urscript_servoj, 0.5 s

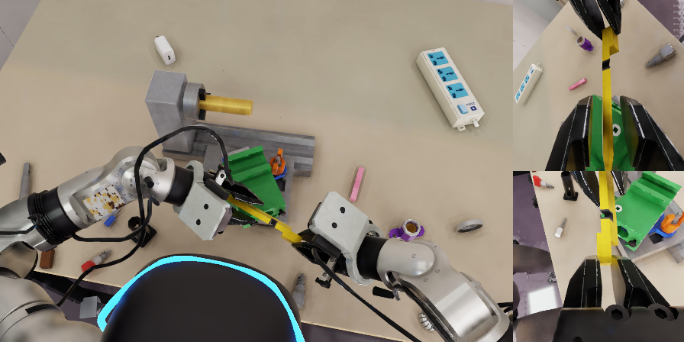R joints -45 -76 27 -34 69 45 34, 234 -46 158, 16 77 -62, 97 -24 -4, 12. L joints -51 65 -37 -23 -23 3 -50, 259 31 161, 17 -82 -55, -77 24 -59, 25. Camera 46 -38 710, 44 13 -89, 28 -96 0
servoj([-0.7814, -1.3250, 0.4724, -0.5921, 1.1975, 0.7879, 0.5963]) # right
rq_move(218) # right
servoj([-0.8936, 1.1298, -0.6525, -0.3978, -0.4073, 0.0609, -0.8782]) # left
rq_move(178) # left

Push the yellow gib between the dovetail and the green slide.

servoj([-0.7820, -1.3250, 0.4727, -0.5921, 1.1975, 0.7890, 0.5977]) # right
rq_move(255) # right
servoj([-0.8947, 1.1325, -0.6508, -0.4066, -0.3990, 0.0588, -0.8717]) # left
rq_move(255) # left
